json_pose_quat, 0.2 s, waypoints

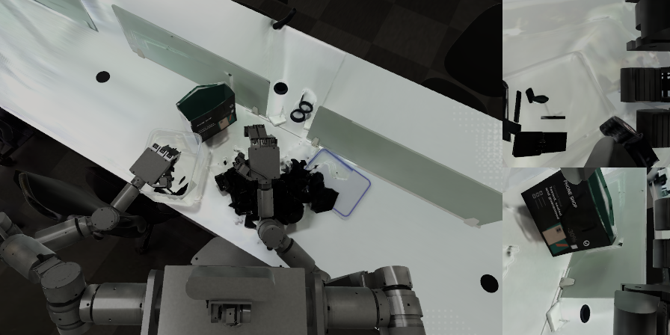R 498 -17 369, 58 44 -68, -80 46 -38, 54, tips -59 -60 141, -72 -121 139, -49 -140 138, -6 -90 63. L 460 275 239, 7 -11 -99, 99 -12 9, 9, tips -57 96 113, -57 115 114, -27 120 112, -11 105 32. Camera 46 -25 1348, 35 -1 -94, 2 -100 1
{"right": {"position": [0.498, -0.017, 0.369], "rotation": [0.398, -0.518, 0.757, 0.020], "gripper": 0.054, "thumb": [-0.059, -0.060, 0.141], "index": [-0.072, -0.121, 0.139], "middle": [-0.049, -0.140, 0.138], "ring": [-0.006, -0.090, 0.063]}, "left": {"position": [0.460, 0.275, 0.239], "rotation": [0.066, 0.749, 0.660, -0.009], "gripper": 0.009, "thumb": [-0.057, 0.096, 0.113], "index": [-0.057, 0.115, 0.114], "middle": [-0.027, 0.120, 0.112], "ring": [-0.011, 0.105, 0.032]}}

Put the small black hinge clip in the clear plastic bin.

{"right": {"rotation": [0.396, -0.517, 0.758, 0.020], "gripper": 0.057, "thumb": [-0.059, -0.060, 0.140], "index": [-0.072, -0.120, 0.138], "middle": [-0.048, -0.139, 0.137], "ring": [-0.006, -0.090, 0.064]}, "left": {"position": [0.462, 0.279, 0.235], "rotation": [0.065, 0.749, 0.659, -0.011], "gripper": 0.006, "thumb": [-0.057, 0.095, 0.115], "index": [-0.057, 0.115, 0.113], "middle": [-0.027, 0.120, 0.111]}}
